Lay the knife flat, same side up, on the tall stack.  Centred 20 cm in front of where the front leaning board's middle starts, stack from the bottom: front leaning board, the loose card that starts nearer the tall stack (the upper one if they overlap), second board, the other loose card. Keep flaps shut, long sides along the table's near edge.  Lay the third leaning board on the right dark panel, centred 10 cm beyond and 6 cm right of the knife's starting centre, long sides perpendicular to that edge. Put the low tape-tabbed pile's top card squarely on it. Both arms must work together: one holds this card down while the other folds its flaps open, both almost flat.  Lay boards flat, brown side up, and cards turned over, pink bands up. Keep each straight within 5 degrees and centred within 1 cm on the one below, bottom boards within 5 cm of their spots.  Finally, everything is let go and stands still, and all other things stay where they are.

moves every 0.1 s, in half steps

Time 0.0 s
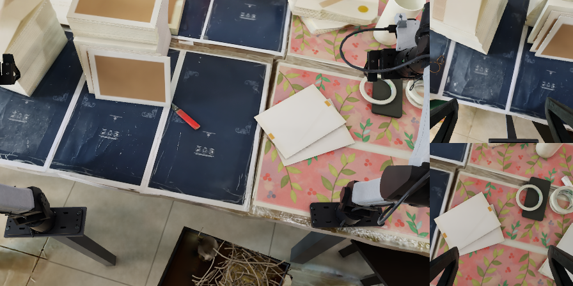C565 R603682387499588548600497506098 L372684382499590543600499503098

L513508510498498500500
L525514520494496497500
L557532539490492496494
L580544557488484498494
L602552558490478500493
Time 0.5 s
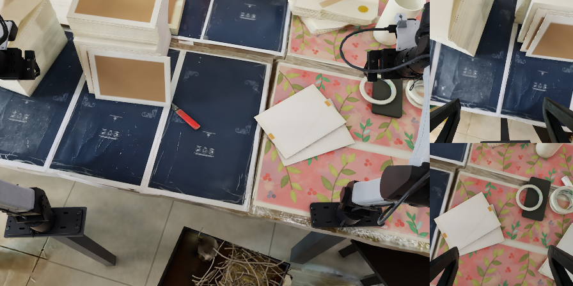C565 R603682387499588548600497506098 L385689389501593538600498501092

L609556551491470503495
L614554538495468505493
L614550532501466506495
L618548520507466507494
L620546510511466508500
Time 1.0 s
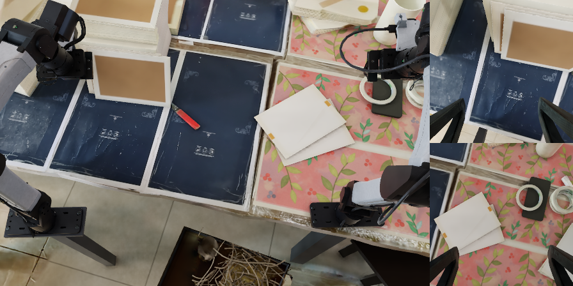C565 R603682387499588548600497506098 L414701395495594534600502508082

L620544496515468508494
L621542490519470507500
L618540480524472504495
L618538472526474502500
L615538463529476498495
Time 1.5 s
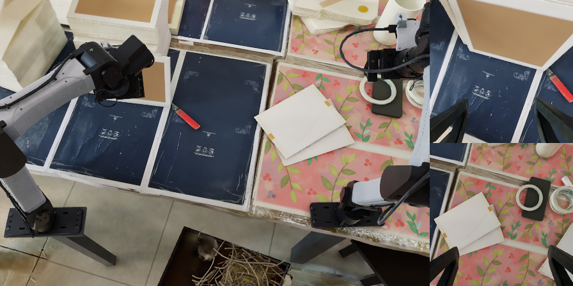C565 R603682387499588548600497506098 L443711389489590542599505516074

L613536461531478497500
L608542480529474496493
L607546502525470496495
L606558537523464493493
L601564554521462493495
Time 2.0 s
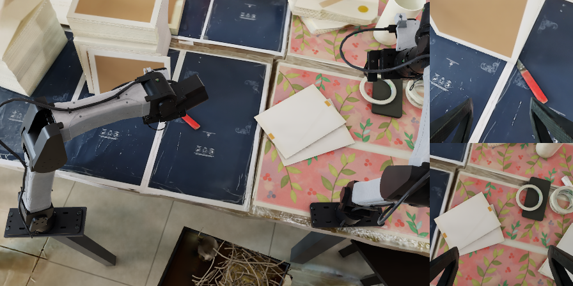C565 R603682387499588548600497506098 L467725386482585550596504528064

L586576556517462495493
L577586552517464495495
L557568537515472494500
L541548525515478494500
L526512514513486494500
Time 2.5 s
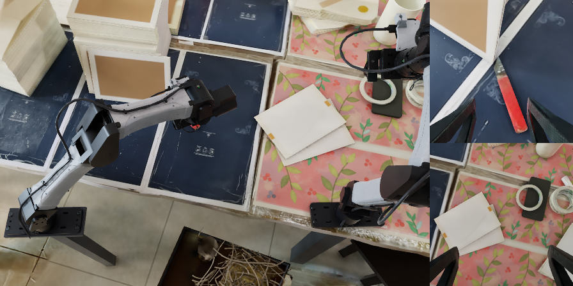C565 R603682387499588548600497506098 L478743393473583549589503545059

L517492511513492494500
L511486508511496496500
L509488505509498497500
L509488505508500499500
L509488505508500499500
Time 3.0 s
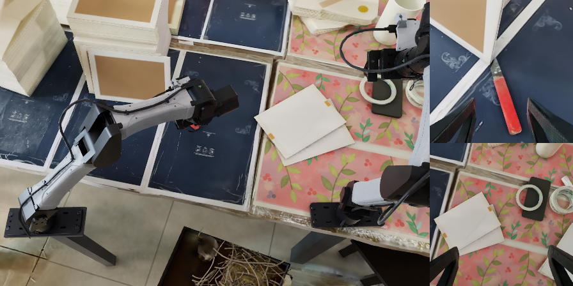C565 R603682387499588548600497506098 L479742394473582551588500547059

L508492503506500499500
L504500503
hold
hold
hold
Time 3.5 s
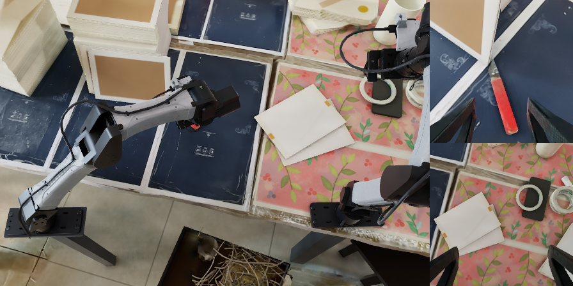C565 R603682387499588548600497506098 L480741394473581552588499547059

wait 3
L500508500
L502516500
L500536498501502504500
L498556498503502507500
L491570495500502510500
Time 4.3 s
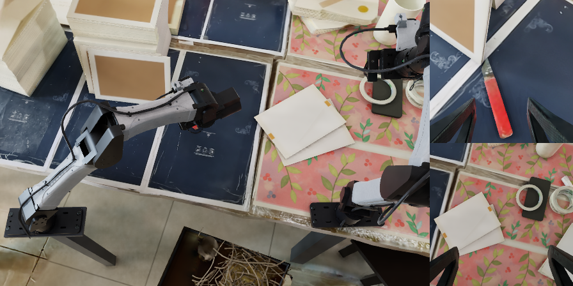C565 R603682387499588548600497506098 L481745395475580555588496547059

L487574492498502512500
L487560492498502510500
L487548492499502508500
L489534492499502506500
L489528492497500508500
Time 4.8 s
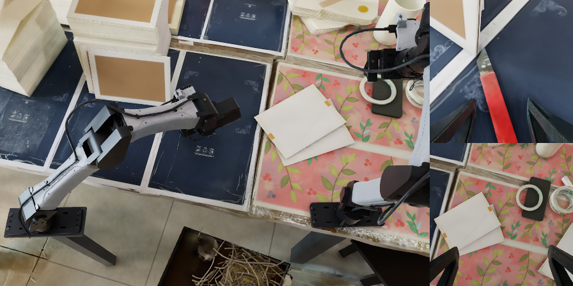C565 R603682387499588548600497506098 L481753395474579555589497546059

L487522492497500508500
L491518495
L493510495
L493510495
L493510495
L493510495
L493510495
L493510495
L493510495
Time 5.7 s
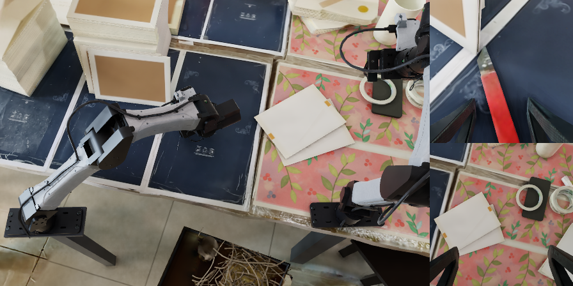C565 R603682387499588548600497506098 L481755395472578556589499546059

L495510495
L495510495
L497510495
L497508495
L499508496
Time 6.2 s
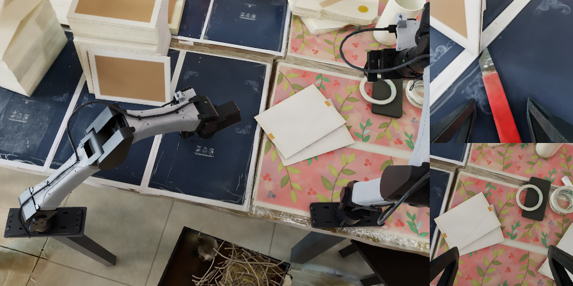C565 R603682387499588548600497506098 L480755395471577557589499546059

L499508496
L499508496
L498508498
L499508496
L499506496
L499508496
L501508494
L501508494496500499480
L501506496496500499480
L501508496496500497490
L503508494
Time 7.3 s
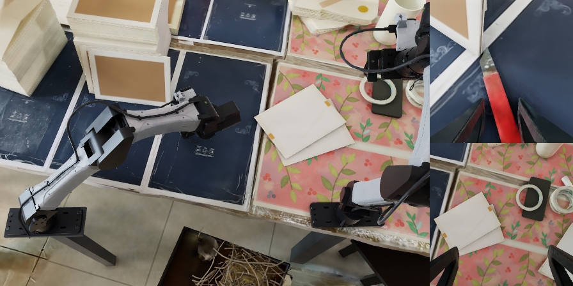C565 R603682387499588548600497506098 L480755395471577557589499546039

L501506494
L501506494
L501508494494502499479
L501506494494502499479
L503506494494502499490
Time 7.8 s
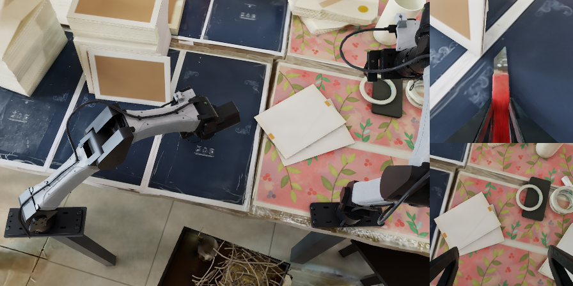C565 R603682387499588548600497506098 L480755395470576557589500546020

L505504495494502497500
L505504495494502497500
L505504495494502497500
L505504495494502497480
L505506495494502497480
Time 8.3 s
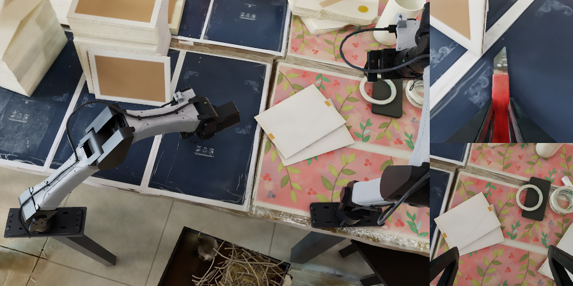C565 R603682387499588548600497506098 L480755395470576557589500546019

L505506495494502497482
L505504495494502497482
L505504495494500497482
L505504495494500497490
L505504495494502497490
L507504495494502497490
L505504495494502497490
L505504495494500497490
L505506495494502497490
L507504495494502497490
L505504493494502499490
L505504495494502497490
L507504495494500497490
L505506495494500497490
L507504495494502497490
L507504495494502497490
L508488489494502497490
L510472485494500497490
L514430474494500497490
L525390469499502494490
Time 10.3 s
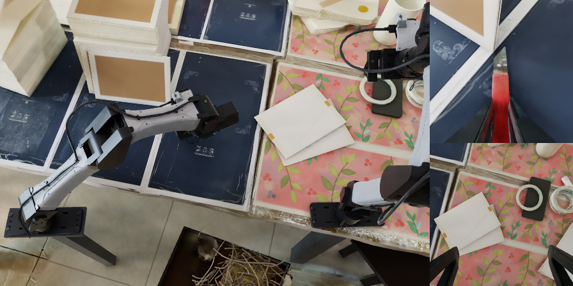C565 R603682387499588548600497506098 L477752391466580550588508546019

L529368484510506487490
L523360497517510484490
L489360517519516485490
L469348534523524485490
L441342541522534489490
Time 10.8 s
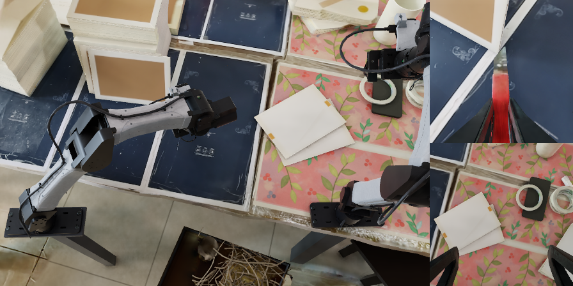C565 R603682387499588548600497506098 L477739387476582552592503538019

L415346552521540497490
L394346558520546503490
L386344557519552507490
L383344553519556509490
L383346549519558511490
